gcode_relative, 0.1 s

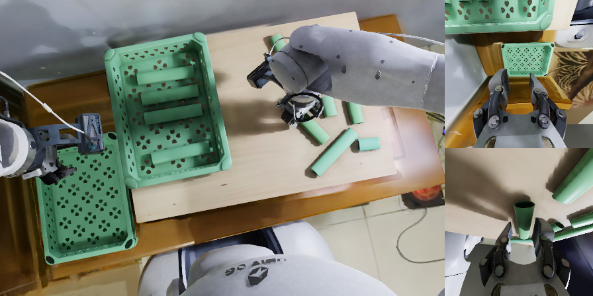R 372 -186 258, -20 -10 -97, 51 -86 -1, 42. L 361 295 367, 0 -21 -98, -100 1 0, 40. Camera 201 27 1153, 15 -3 -99, -20 -98 0

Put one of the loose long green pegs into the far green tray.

T1 G91 G1 X0.0 Y0.5 Z0.2 A0.0 B0.0 C0.0 S41.6
T2 G91 G1 X0.0 Y0.0 Z0.0 A0.0 B0.0 C0.0 S40.3
